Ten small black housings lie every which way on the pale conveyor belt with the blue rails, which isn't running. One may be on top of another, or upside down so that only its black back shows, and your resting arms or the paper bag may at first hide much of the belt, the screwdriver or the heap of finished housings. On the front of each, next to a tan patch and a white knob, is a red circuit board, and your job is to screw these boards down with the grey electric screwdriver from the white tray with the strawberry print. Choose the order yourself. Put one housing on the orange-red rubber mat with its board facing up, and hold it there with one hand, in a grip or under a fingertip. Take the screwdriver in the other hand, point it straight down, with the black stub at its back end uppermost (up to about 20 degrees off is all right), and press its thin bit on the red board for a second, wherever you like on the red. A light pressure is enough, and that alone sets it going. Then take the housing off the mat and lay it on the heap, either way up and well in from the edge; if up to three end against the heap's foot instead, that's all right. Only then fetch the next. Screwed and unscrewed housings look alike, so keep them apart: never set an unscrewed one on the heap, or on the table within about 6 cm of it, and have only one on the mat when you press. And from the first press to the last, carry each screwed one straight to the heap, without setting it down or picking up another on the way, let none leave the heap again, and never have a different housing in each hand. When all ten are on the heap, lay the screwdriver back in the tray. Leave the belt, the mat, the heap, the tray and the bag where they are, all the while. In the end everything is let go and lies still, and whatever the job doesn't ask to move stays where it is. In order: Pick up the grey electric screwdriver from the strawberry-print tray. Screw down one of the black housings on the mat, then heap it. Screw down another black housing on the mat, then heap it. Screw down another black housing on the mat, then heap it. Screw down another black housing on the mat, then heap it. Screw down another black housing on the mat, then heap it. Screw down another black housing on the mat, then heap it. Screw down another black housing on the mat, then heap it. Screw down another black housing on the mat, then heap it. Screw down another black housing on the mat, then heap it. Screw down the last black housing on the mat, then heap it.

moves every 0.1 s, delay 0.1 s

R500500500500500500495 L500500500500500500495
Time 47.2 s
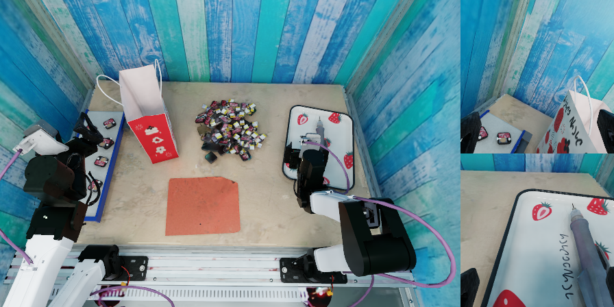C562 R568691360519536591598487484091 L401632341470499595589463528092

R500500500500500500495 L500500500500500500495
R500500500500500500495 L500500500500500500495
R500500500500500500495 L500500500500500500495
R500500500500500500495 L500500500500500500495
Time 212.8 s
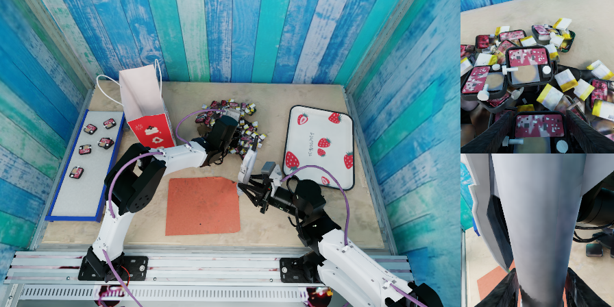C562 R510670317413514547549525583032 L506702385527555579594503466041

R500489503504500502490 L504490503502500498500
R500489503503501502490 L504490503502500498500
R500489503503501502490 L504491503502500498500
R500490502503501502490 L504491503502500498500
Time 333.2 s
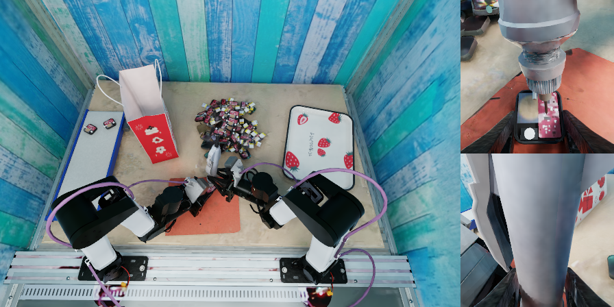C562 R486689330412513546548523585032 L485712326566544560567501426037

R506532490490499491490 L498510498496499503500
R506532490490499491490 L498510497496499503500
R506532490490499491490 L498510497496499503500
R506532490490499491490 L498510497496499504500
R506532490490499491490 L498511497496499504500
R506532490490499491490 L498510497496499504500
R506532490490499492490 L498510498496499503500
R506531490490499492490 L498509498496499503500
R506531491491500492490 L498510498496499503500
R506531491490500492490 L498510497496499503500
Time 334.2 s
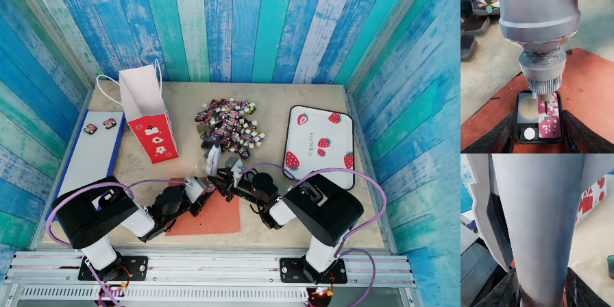C562 R486689330412512547548523585032 L485712326566544560567501426037

R506531491490500492490 L498510497496499503500
R506531492490499491490 L498510497496499504500
R506531492490499491490 L498511497496499504500
R506531491490499492490 L498510497496499504500
R506531492490499492490 L498510498496499503500
R506531492490499492490 L498509498496499503500
R506531491490499491490 L498510498496499503500
R504516496494500495490 L498510497496499503500
R502501500498501499490 L498510497496499503500
R501490504501502502490 L498510497496499504500
R502475507505502506490 L497511497495499504500
R503461510508503509490 L498511497496499504500
R503454511510503510490 L498509498496499503500
R510449509509504509490 L498510498496499503500
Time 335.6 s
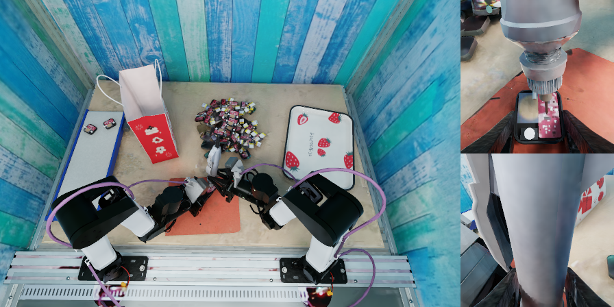C562 R486689330413512547549523584032 L485712326566544560567501426037

R516443508509504509490 L498509498496499503500
R526449500506503506490 L497504495492500507500
R532461491502501503490 L495498492488501510500
R532473482498499501490 L495484495488499510500
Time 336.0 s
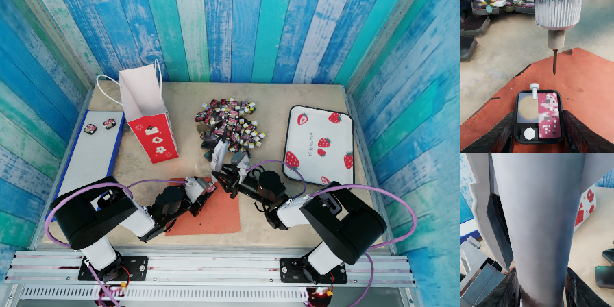C562 R492680331414509551552522583032 L484712326565547559567501426037

R528479476497496500490 L494471498490498508500
R521481478498495500490 L499463504495497503500
R518479480500496501490 L505452516499495498500
R516477482502496502490 L508448525502492496500
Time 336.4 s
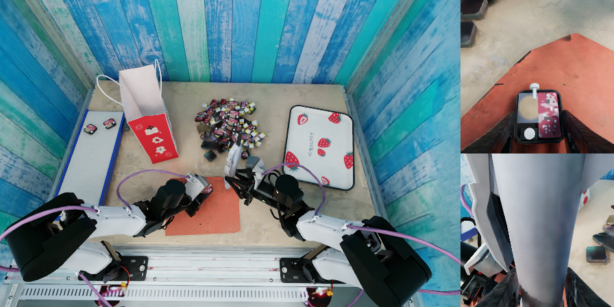C562 R501678324415515550552526581032 L482709323559561553567501425037

R517476483503496502490 L509443531504490494500
R514474487505497503490 L512439538506487493500
R511473490507497503490 L512439543507485492500
R507475492507497503490 L512442543507485492500
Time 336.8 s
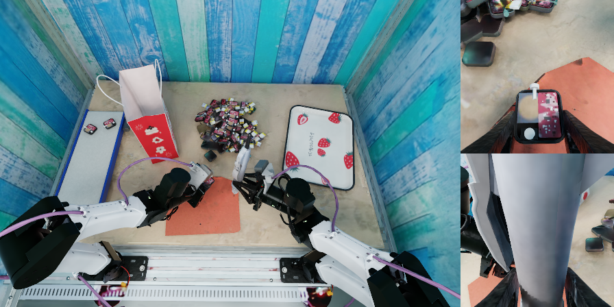C562 R507675320415516550552528581032 L484701330553563557572501431037

R506476494508498503490 L512449545507485493500
R504476496509498504490 L512456546505484495500
R503475496510498504490 L511459544505485495500
R503475497510498504490 L512456546506485494500
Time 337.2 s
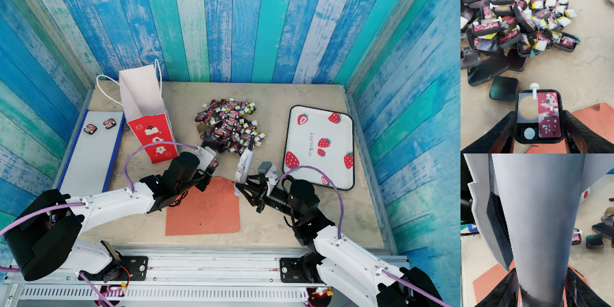C562 R508674318415517549552529580032 L487693342546562564580503440037

R503474497510498504490 L511455548506485494500
R503473497510498504490 L511457546506486494500
R503474497510497503490 L512459548506486493500
R504475496509497503490 L512461548507486493500
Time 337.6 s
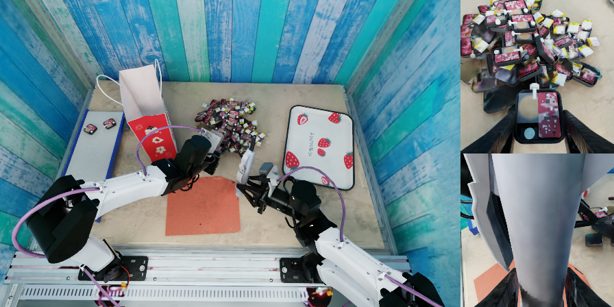C562 R509674317415517549552529580032 L491689354537562569586504450037

R503475496510497503490 L512462546507487494500
R502474496510497504490 L513462547508488493500
R502474496510497504490 L514462548509488492500
R503475497510498503490 L513463544509489491500
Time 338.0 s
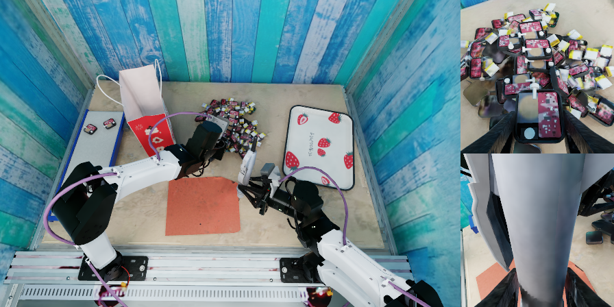C562 R510674317414518549552529580032 L495687366530561573591505458037

R504474496510498503490 L513467541510490490500
R504473495511498503490 L513469539511492489500
R503473496511497504490 L510479530511494490500
R503474496511497504490 L507483523510495491500
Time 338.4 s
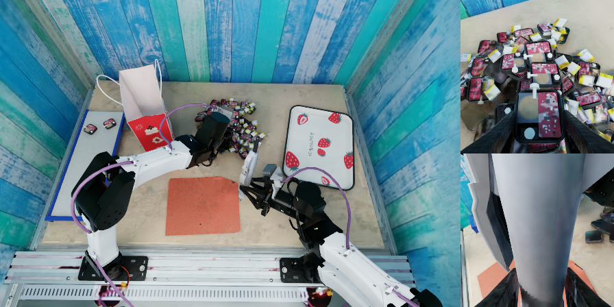C562 R511673316415518549552529580032 L498689375526560576593505464037

R502476497510497503490 L506482517510496491500
R502476496510498503490 L505481514510496491500
R501475497511498503490 L504479513509496491500
R501475498511498504490 L503481512508497492500
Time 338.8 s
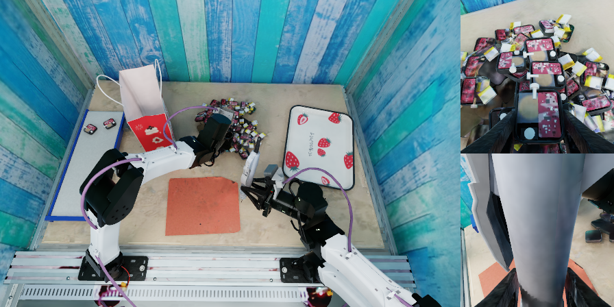C562 R512673315415518549552529580032 L499693377525559576594505465037

R500476499511498504490 L504481512508497492500
R500476499510498503490 L503482511508497493500
R500475499511498504490 L503483511508497493500
R500474499511498504490 L503483511508497493500
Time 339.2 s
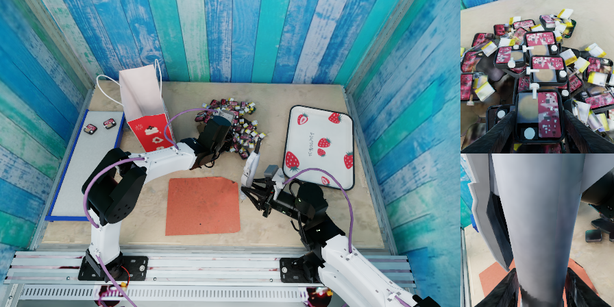C562 R512673315415518549552529580032 L498696377525560576594505465037

R500473499511498504490 L504482511508497493500
R500473499511498504490 L504480512508497493500
R500473499511498504490 L504477512509497493500
R500473499511498504490 L504475512509497493500
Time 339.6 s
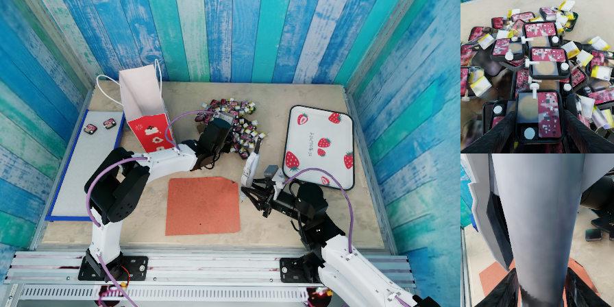C562 R512673315415519549552529580032 L498698377525560576594505465037

R500473499511498504490 L504474511509497493500
R500476500510498503490 L504474511508497492500
R499478501509498503490 L504474511508497492500
R499479501509498503490 L504474511508497493500
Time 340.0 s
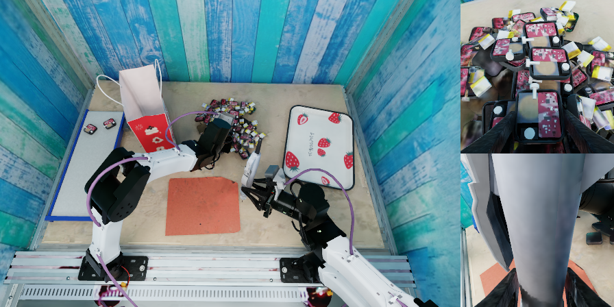C562 R512672314414517548551528581032 L498698377525560576594505466037

R499479501509498503490 L504474511508497493500
R499479501509498503490 L504474511508497493500
R500479501509499503490 L504474511508497493500
R499479501509499503490 L504474511508497493500
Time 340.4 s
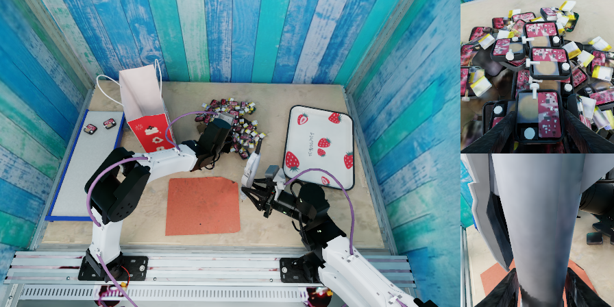C562 R512672314414517548551528581032 L498698377525560576594505466037

R499479501509499503490 L504474511508497493500
R499479502509499503490 L504475510507498493500
R499479501509499503490 L504478508506498494500
R499479501509499503490 L503482506505499495500
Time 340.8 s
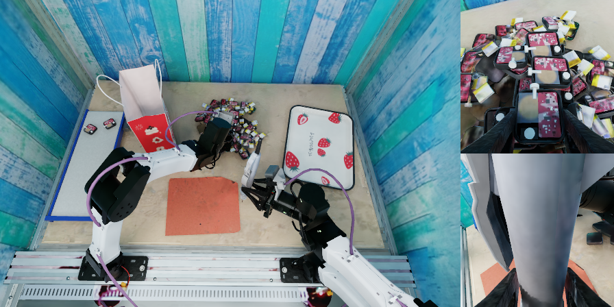C562 R512672314414517548551528581032 L498697379525557579594504467037

R499479502509499503490 L502483505504499496500
R499479502509499503490 L502485504503500497500
R499479501509499503490 L502486503503500497500
R499479501509499503490 L502486503503500497500
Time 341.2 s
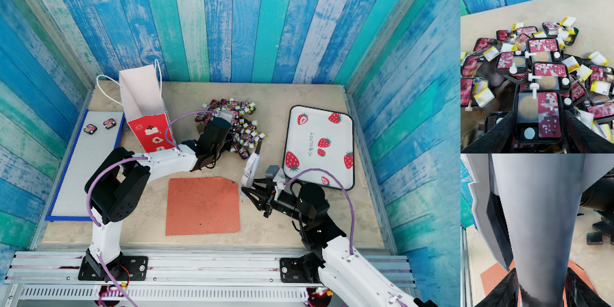C562 R512672314414517548551528581032 L499696379525555579595503468037

R499479502509499503490 L502486503503500497500
R500479502509499503490 L502486503503500497500
R499479501509499503490 L502487503502500497500
R499479501509499503490 L501487503502500498500
R499479501509499503490 L501488503502500498500
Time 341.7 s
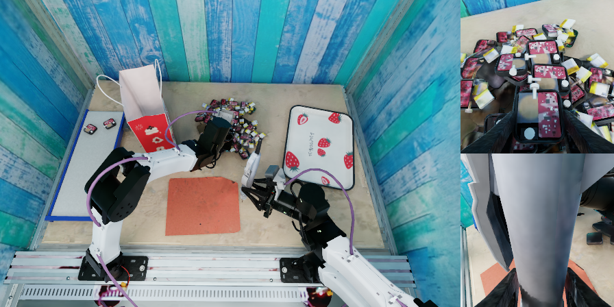C562 R512672314414517548551528582032 L499695379525555580595503468037

R499479501509499503490 L501488503502500498500
R499479501509499503490 L501488502
R499479501508499503490 L502488502502500498517
R499481502507499503490 L502488502502500498517
R499484502506499503490 L502488502502500498510
R500486502505499502490 L502488502
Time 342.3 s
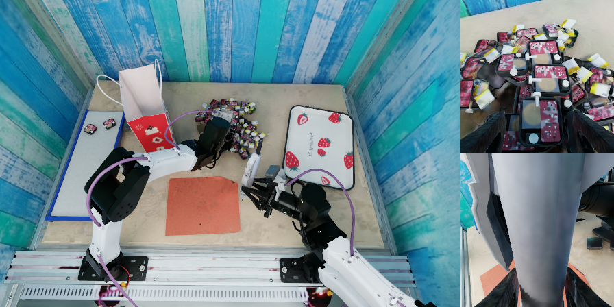C562 R512670314413514548550525583032 L499695379525555580595503468053

R500487502504500502490 L502488502
R500489502503500502490 L502488502
R499489502503500502490 L499465498500499498500
R499489502503500501490 L497442494499499498500
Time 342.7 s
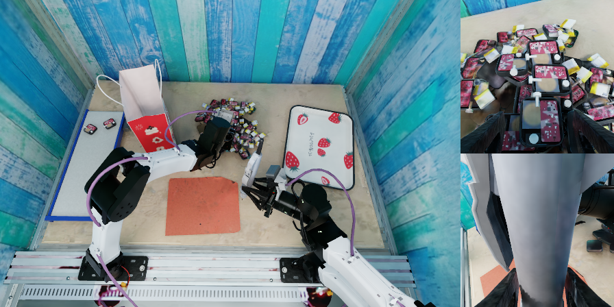C562 R512669314413513548550525583032 L499695380525555580595503468053

R499489502503500501490 L490440481495497499500
R499489502503500501490 L483448468492496499500
R499489502503500502490 L478471457487495502500
R499489502503500502490 L476491452484495504500
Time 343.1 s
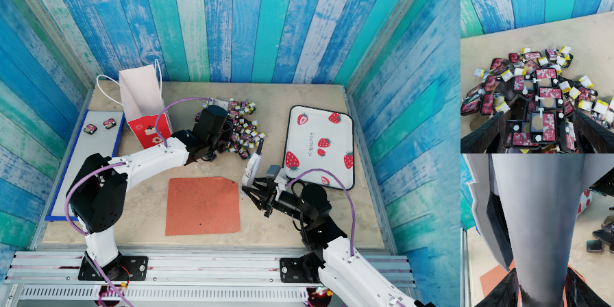C562 R512669314413513548550524583032 L496676377525554581596498472053

R499490502503500502490 L477502447482495504500
R499490502503500502490 L475503446483495504500
R500490502 L478506456486496504500
R500491502 L476504458487496504500
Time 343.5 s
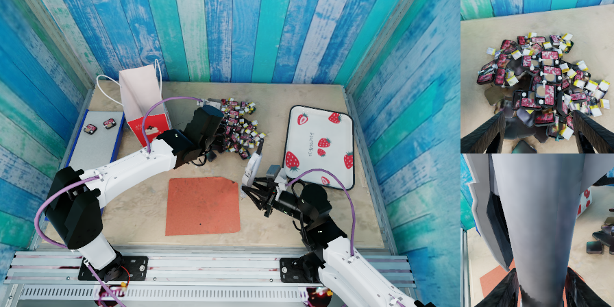C562 R512669314413513548550524583032 L490670366522562575597494477053

R499491502 L474503457488496504500
R499491502 L471501451487495504500
R500491502 L477501459490496503500
R500491502 L475499461491496503500
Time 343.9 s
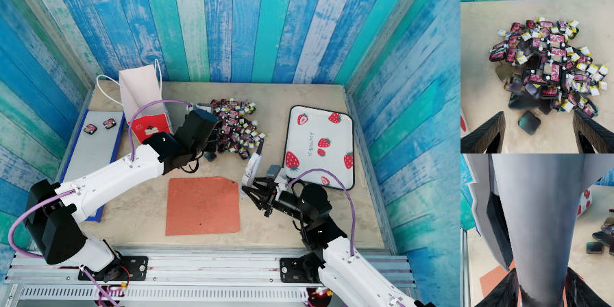C562 R512669314413513548550524583032 L485668357519567572598491482053

R499491502 L470502461490496503500
R499491502 L464501457489495504500
R500491502 L472502465491497504500
R500491502 L471502465491497503500
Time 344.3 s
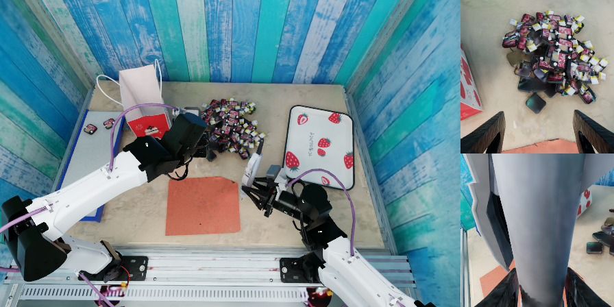C562 R512669314413513548550524584032 L478661348518569570598487488053

R500491502 L467506464490497503500
R500491502 L463506461488497503500
R500491502 L458502462489497501500
R499492502 L456503464489497500500
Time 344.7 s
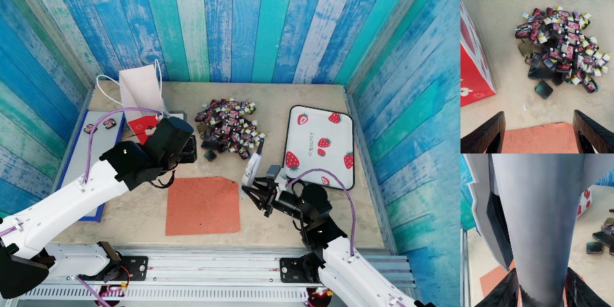C562 R512668314413512548550524584032 L470657341517571569598484492053

R499493501 L455509467488497501500
R499495501 L455513469488497502500
R500498501 L456515470487498502500
L458517471487498503500
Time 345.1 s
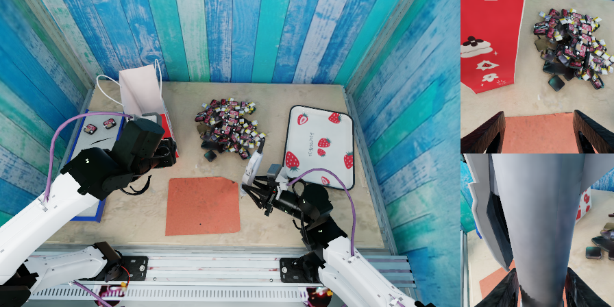C562 R512667314413511548549523584032 L458653336516572568598480498053

L458517472487498502500
L458519473488499502500
L460521474488499503500
L461521478487498502500
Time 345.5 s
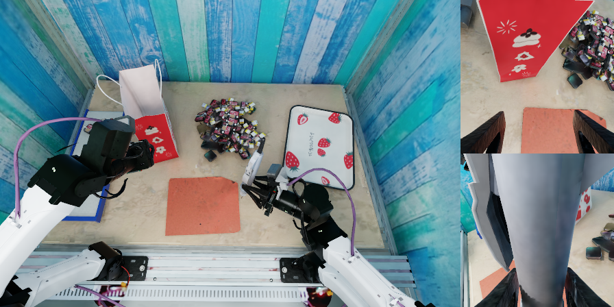C562 R512667314413511548549522584032 L441653331511574566597477510053

L462520483487497501500
L463520486487496501500
L465519490487495500500
L467517494488495500500
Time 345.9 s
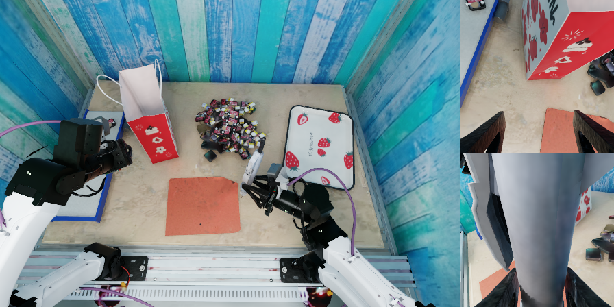C562 R512666315413510548549522584032 L428653331504577564595477522053

L468515498489494499500
L470513506490493499500
L471509512491493499500
L471505516493492500500
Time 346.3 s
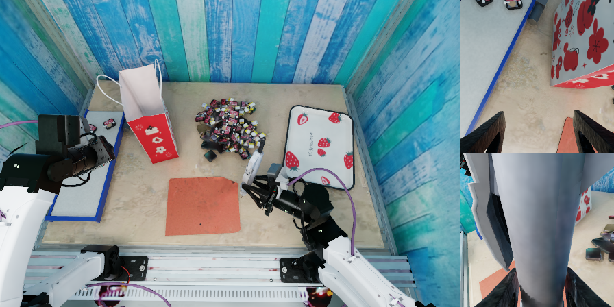C562 R512666315413510548549522584032 L413656333494581558590479539053

L483504510495496499500
L483504513496495500500
L479502519498493500500
L471501527498490501500
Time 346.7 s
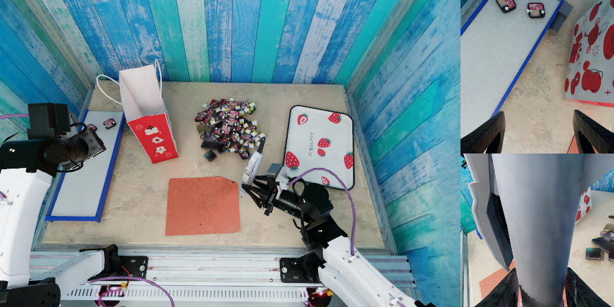C562 R512666315413510548549522584032 L405657338488583554585481549053

L477502521498492501500
L477504522498491502500
L475506523498489502500
L468508529498487502500
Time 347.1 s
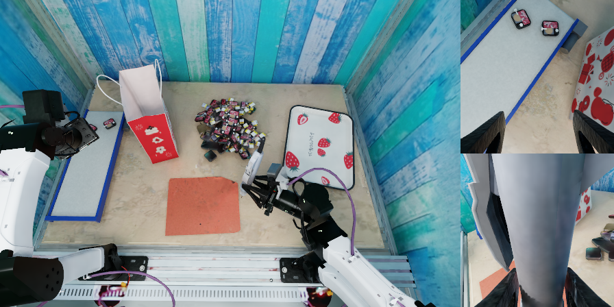C562 R512666315413510548549523584032 L397658346481584551580483557053

L475509522497489501500
L477511523497490501500
L477512525498490502500
L473516531497488503500
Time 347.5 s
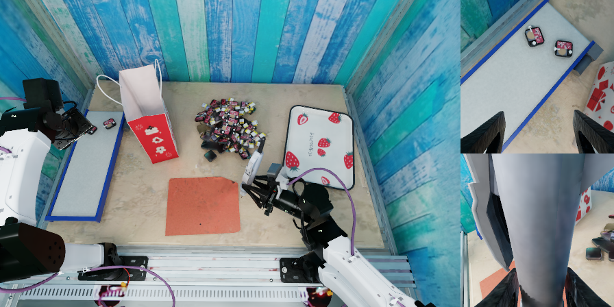C562 R512666315413510548549523584032 L389660354474584548573485567053

L479515523497490502500
L480517523497490502500
L479518524497490503500
L476522530497489503500
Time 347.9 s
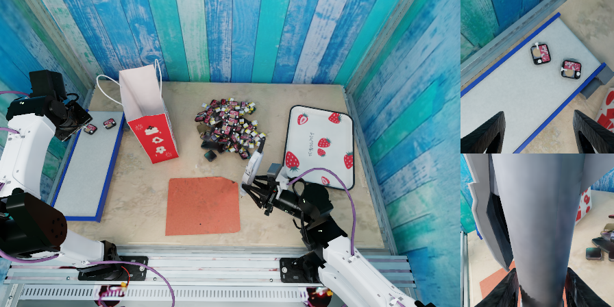C562 R512666315413510548549523584032 L382665362468584543566488574053

L482521521496491502500
L483523520496491502500
L482523521496491503500
L479526528496490504500
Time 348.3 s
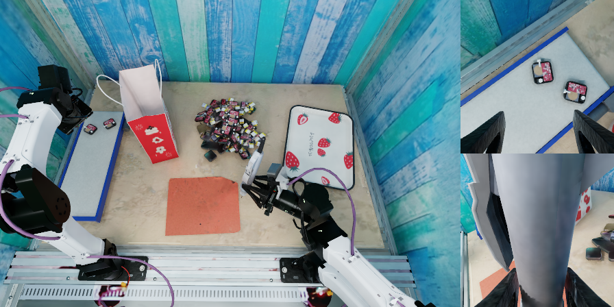C562 R512666315413510548549523584032 L377670371462584539560490580053

L480536527494490503500
L482540523492491502500
L485538518492493501500
L488532514493494501500
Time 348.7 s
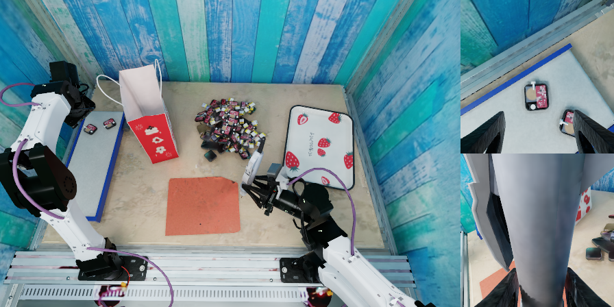C562 R512666315413510548549523584032 L372678380457584534554493584053

L492530505493496501500
L495528499493497501500
L497527495493498500500
L497528495493498500500
